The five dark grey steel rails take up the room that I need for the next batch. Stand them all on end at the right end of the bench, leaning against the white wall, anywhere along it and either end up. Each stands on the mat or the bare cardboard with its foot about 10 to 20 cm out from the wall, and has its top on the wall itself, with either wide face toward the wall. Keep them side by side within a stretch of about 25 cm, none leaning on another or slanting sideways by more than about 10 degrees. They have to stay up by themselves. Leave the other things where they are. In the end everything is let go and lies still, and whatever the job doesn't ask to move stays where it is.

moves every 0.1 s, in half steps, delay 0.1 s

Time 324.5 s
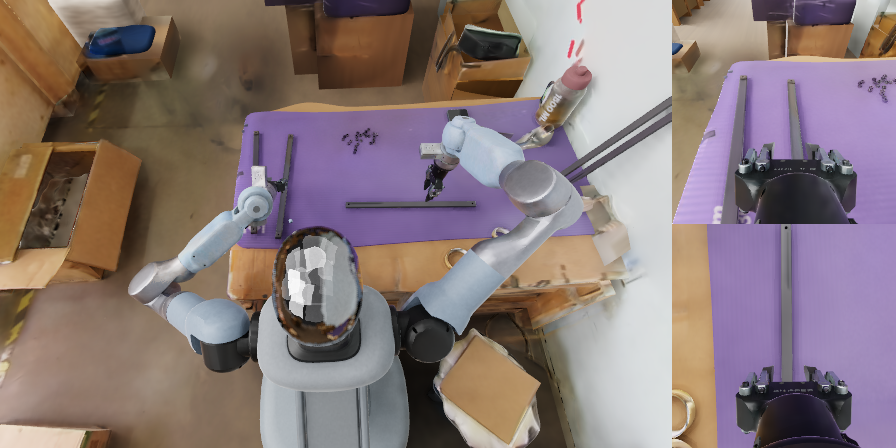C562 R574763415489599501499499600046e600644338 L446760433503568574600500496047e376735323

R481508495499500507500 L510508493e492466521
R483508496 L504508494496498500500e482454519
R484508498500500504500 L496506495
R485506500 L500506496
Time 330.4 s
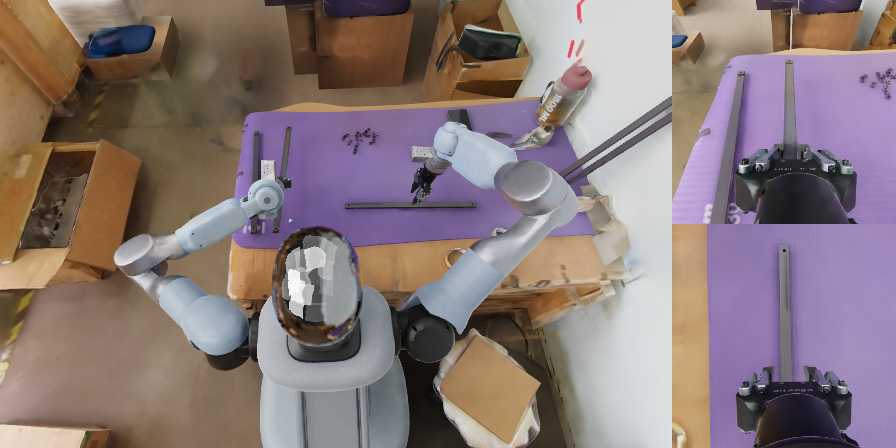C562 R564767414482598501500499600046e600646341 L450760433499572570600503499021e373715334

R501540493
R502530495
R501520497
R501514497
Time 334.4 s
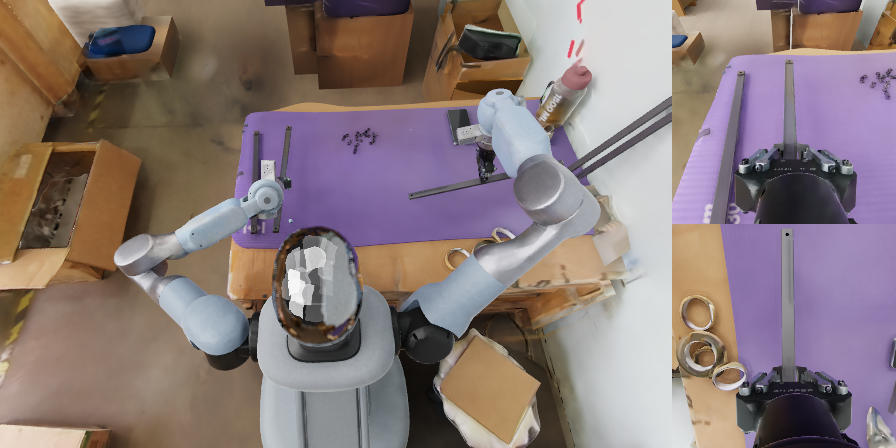C562 R616736413522598501498500600021e596633329 L450760433499572570600503499021e373715334

R571466503501500482490
R566466502501500482490
R568464502501500482490
R568466502501500482490
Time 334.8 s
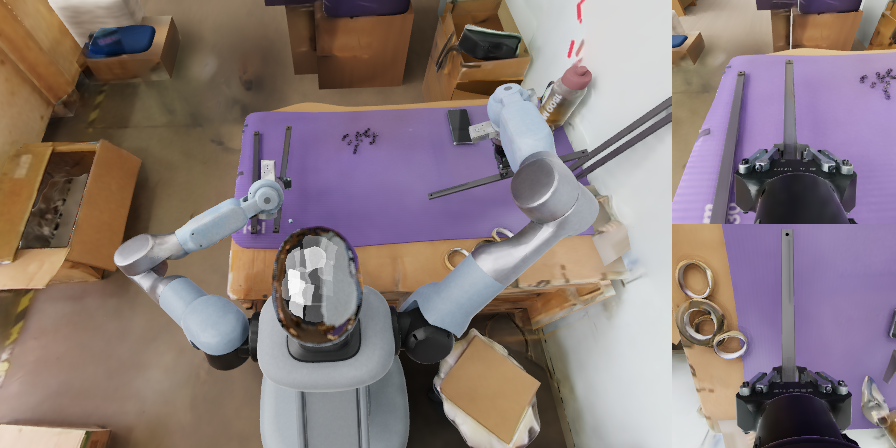C562 R629730413534594501498500600021e594631329 L450760433499572570600503499021e373715334

R569466503501500482490
R569466503501498482490e480488504
R569466503501498482490e480488504
R569464499501500482490
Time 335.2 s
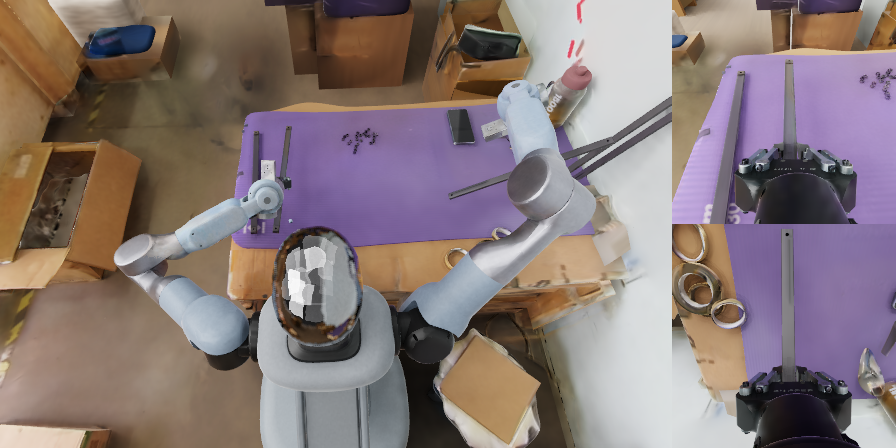C562 R643724413545589502497500600021e592629329 L450760433499572570600503499021e373715334

R570466501502500480490
R570466501502500480490
R568466502500500480490
R570468501500500480490
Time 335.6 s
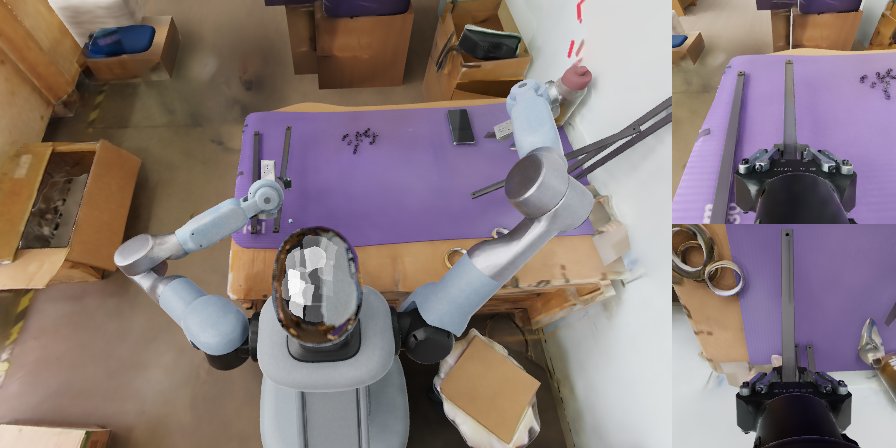C562 R657717413556582502497499600021e590628329 L450760433499572570600503499021e373715334

R568470502500498480490
R569470499500498480490
R569472499500500478490
R571472498500500478490
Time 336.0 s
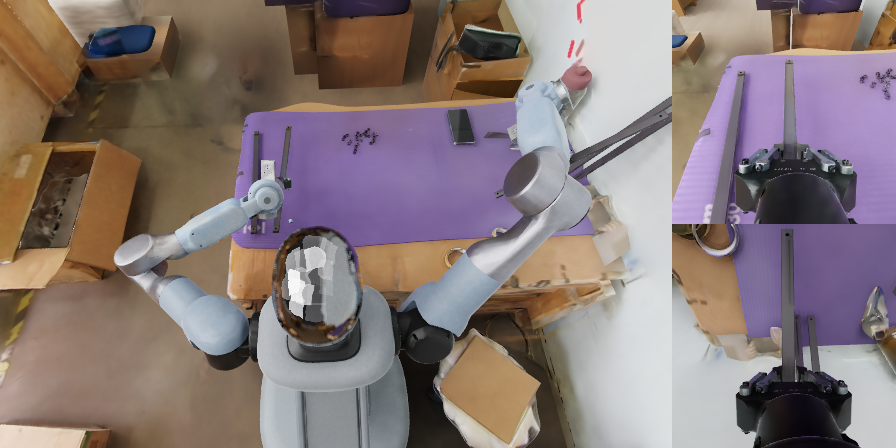C562 R671711413567574503496500600021e590629330 L450760433499572570600503499021e373715334

R571474498501500478490
R571472498501500478490
R571478498500500478490
R573478497499500477490
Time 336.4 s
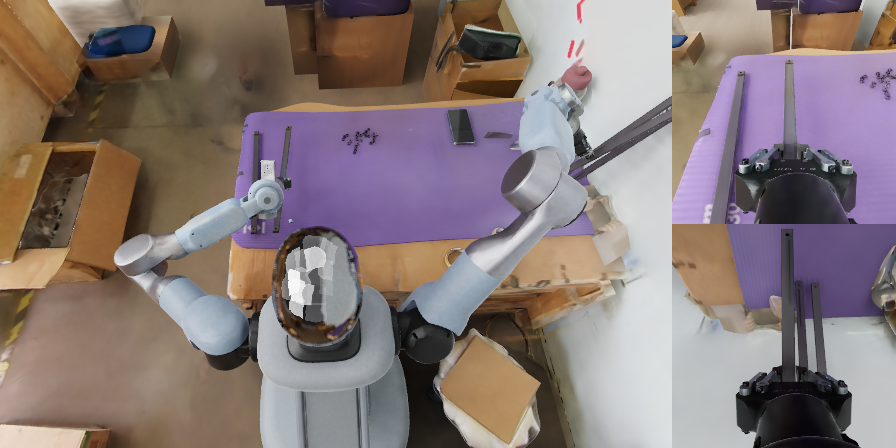C562 R685706413578563504495499600021e590631333 L450760433499572570600503499021e373715334

R570486496500500478490
R566494498500500480490
R563510499499500487490
R555524501499500492490
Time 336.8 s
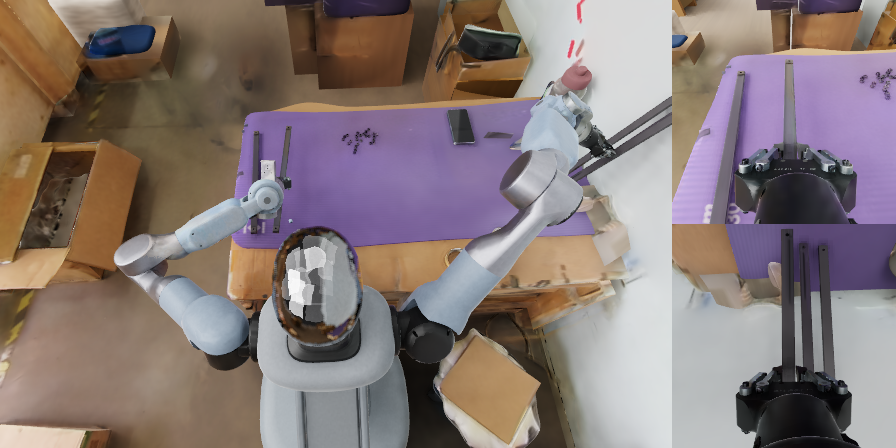C562 R699704412586551504495500600021e592634336 L450760433499572570600503499021e373715334

R535516500
R524518501
R524520505
R524526501
